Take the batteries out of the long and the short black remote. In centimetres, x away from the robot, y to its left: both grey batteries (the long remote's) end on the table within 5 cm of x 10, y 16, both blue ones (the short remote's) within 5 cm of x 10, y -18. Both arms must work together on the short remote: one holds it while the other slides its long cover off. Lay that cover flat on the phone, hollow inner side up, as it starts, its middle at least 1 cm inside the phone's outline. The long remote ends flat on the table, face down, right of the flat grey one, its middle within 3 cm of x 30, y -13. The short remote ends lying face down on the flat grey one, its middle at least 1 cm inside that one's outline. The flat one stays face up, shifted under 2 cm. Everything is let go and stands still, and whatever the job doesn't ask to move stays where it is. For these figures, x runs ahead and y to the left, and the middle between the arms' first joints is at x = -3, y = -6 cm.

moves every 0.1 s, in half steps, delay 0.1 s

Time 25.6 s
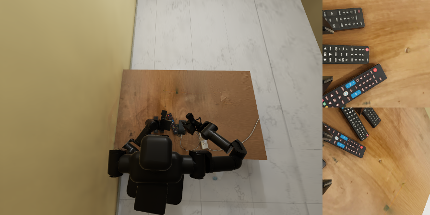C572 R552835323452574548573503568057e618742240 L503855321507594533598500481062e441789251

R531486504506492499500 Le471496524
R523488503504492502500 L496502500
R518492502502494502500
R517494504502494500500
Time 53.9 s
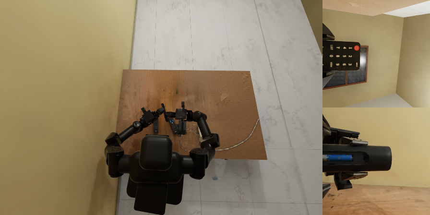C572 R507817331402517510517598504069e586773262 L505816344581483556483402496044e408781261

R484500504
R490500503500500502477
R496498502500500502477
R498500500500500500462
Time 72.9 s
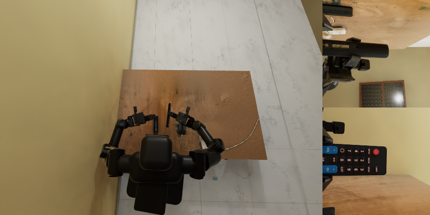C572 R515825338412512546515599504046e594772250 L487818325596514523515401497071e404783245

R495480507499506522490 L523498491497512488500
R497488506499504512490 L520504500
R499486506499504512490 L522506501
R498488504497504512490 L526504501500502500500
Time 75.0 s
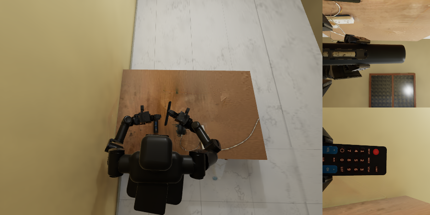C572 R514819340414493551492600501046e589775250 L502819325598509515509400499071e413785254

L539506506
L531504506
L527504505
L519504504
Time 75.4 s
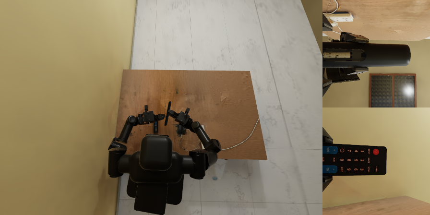C572 R514819340414493551492600501046e589775250 L509820326598509515509400500071e417786255

L516502502500498500495e497496506
L514502502500498500495e495496509
L514504500
L514502502
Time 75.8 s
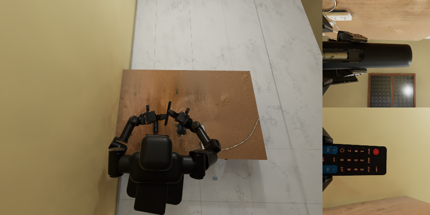C572 R514819340414493551492600501046e589775250 L512820326598509516509400500067e418786256

L514500502
L508502501500500500479
L502502502500500500479
L500500502500500500464e489494509
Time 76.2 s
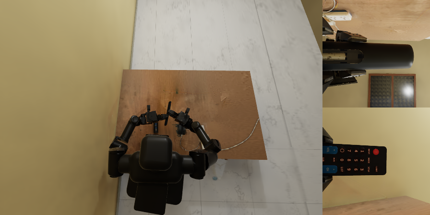C572 R514819340414493551492600501046e589775250 L514820326598509516509400500049e419785257

L502498502500500500475e487494510
L500502500500500502480
L500502500500500500480
L500502500500500500480
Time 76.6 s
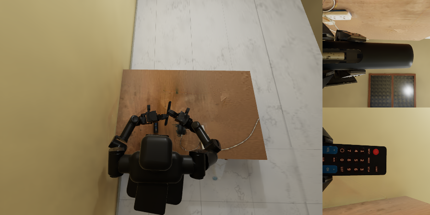C572 R514819340414492551492600501046e589775250 L514820327598509516509400500046e418785258

hold
hold
R500500500500500500514
hold
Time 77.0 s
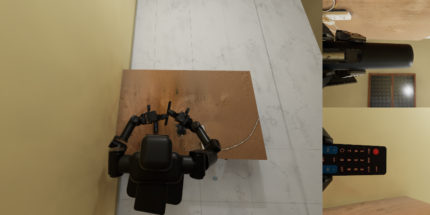C572 R514819340414493551492600501047e589775250 L514820327598508516509400500046e418785258

R500500498500500500524
R502502500500500500517 L498496502
R528506485500500500511 L498496502
R553508470 L496496502
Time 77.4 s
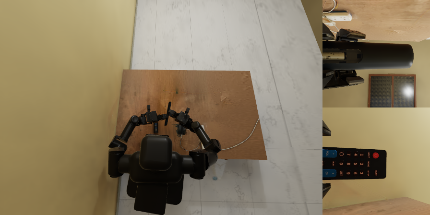C572 R515818339414491550490600502071e590775249 L514821326598509516509400500046e417785258

R568514462 L496496500
R543508475 L496496500e486494504
R536512478502496486500 L494498499500500502490e482494502
R541512475505490477500 L491504493
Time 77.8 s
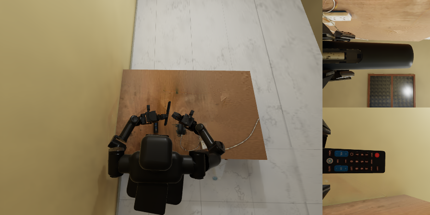C572 R524820333413494549494600502071e596771246 L513821327598510516510400500046e416784258

R546516479508488469500 L493514489504500514490
R536516484510486467500 L494528487505500526490
R528514485512484464500 L498534482508502531490
R529514487512484464500 L500536482508500533490
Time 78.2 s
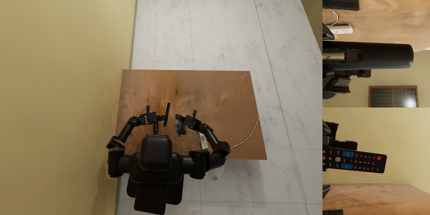C572 R532824329410512541517598509071e602766245 L511826324595525516526404497046e413784256

R529512487512484464500 L502538480508500535490
R529514487510484465500 L503540477508502535490
R529514487510484465500 L502540480508502537490
R527514487512484464500 L501540478508502537490
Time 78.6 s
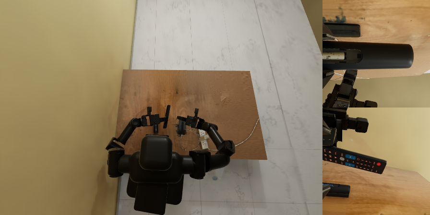C572 R537828326411532532539590520071e608759245 L510836321585550518552415492046e413785253

R526512485512484464500e517476494 L503538477508502535490
R528512485512484464500 L507538477508502535490
R529512489510484467500 L507538477508502535490
R531514486510484465500 L507538477508502535490
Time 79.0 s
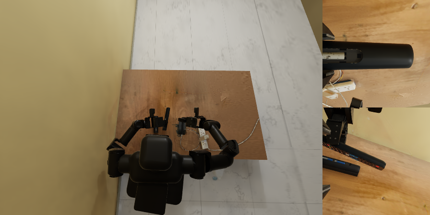C572 R543831323418552526558575532071e611754245 L510845318568570522573433487046e415786251

R529512487512484464500 L505538477506500536490
R526512485510482465500 L505538477506500536490
R526514485510482465500 L507540477508502535490
R527512487512484466500 L507540477508502535490
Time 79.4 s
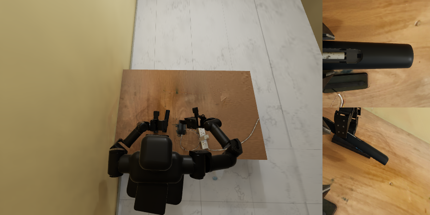C572 R549834321431570522570555545071e614749245 L509853314546585526589457484046e421788250

R528512485510484467500 L505542475506502536490e529502511
R528514483510484465500 L503542477506502536490e532502514
R529512487512484464500 L502542480506502538490
R526512485510482465500 L506542479506502538490
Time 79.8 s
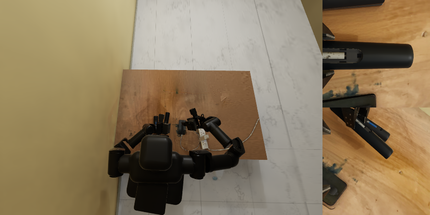C572 R555837318449583521576532556071e616746245 L509862310522593530597483482045e428789251

R526512485510484465500 L504548481505502530490
R523510487510484469500 L503552488505502522490
R515508490506490481500 L497536492501500512490e514496518
R511506493504492485500 L502528496e503494522
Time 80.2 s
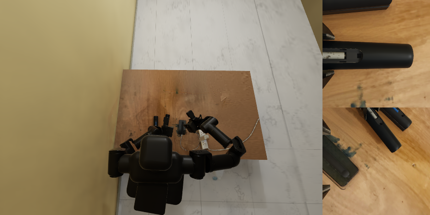C572 R559840316465591522575513565071e617744245 L509871307508594533598499481045e435789252

R515506494504492483500 L500528502
R513504492504494483500 L496530498
R509504495505494487500 L500522498
R507504495503494492500 L504516500
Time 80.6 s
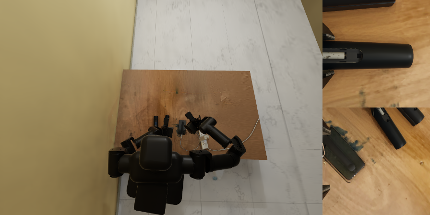C572 R562841315474593524573503569071e617744246 L509876308507594533598499481045e436788255

R507504495501496492500 L504512500
R506502497 L502512500e500494518
L502512502e500494520
L498514502
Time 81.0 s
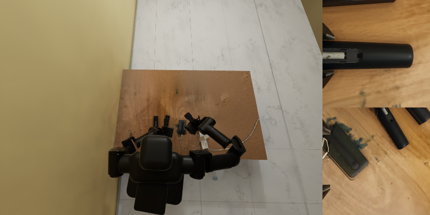C572 R563842314476594524571500570071e616744246 L510878308507594533598499481045e437788256

L498514498
L502506500
hold
hold
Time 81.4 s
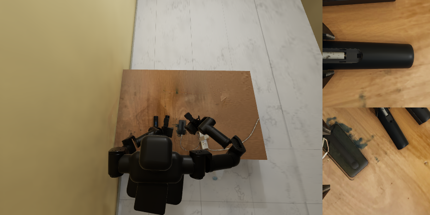C572 R563842314477594524571500570071e616744246 L509880308507594533598499481045e437787257

hold
L502500498500500502514
hold
L500500498500500500517
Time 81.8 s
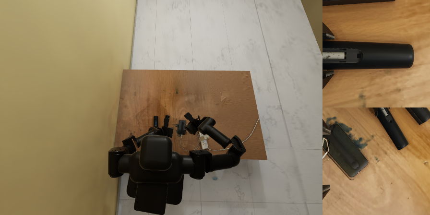C572 R563842314477594524571500570071e616744246 L509880308507594533598500481055e437787257

L498500500500500500509
L498462500500502500505
L498426500e461496513
L504436502502514500500e463490526
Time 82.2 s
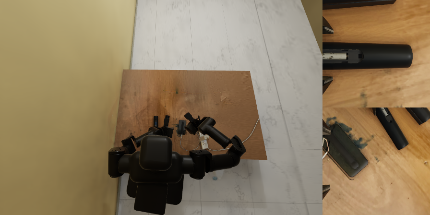C572 R563842314477594524571500570071e616744246 L508874307506594532598500481064e435787258

L504464502502528500500
L498490496498536502507
L494500499498540504507
L494502501498540504509
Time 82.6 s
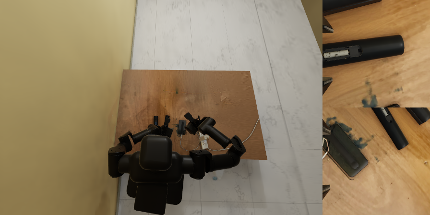C572 R563842314477594524571500570071e616744246 L509869306513595530591501458069e430784265

L492502501498540504505
L490504501501540506507
L490504499501540506500
L490504497499540506507
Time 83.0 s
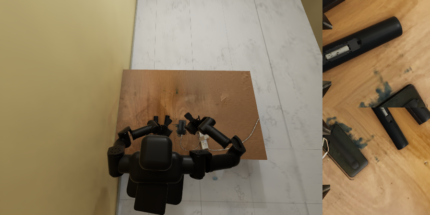C572 R563842314477594524571500570071e616744246 L509870305519595524575502434077e429780272

L488504501499538506500
L490504501500538504506
L490504499500540504500
L490504497498540504507
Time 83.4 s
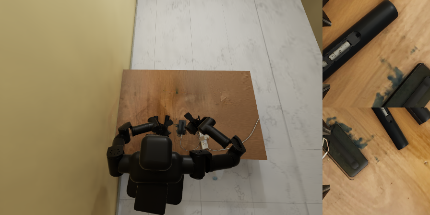C572 R563842314477594524571500570071e616744246 L507871305522596517553503415084e429775280

L492504501499540506505
L494502499501540506507
L494502499500540504505
L492504497500540504507
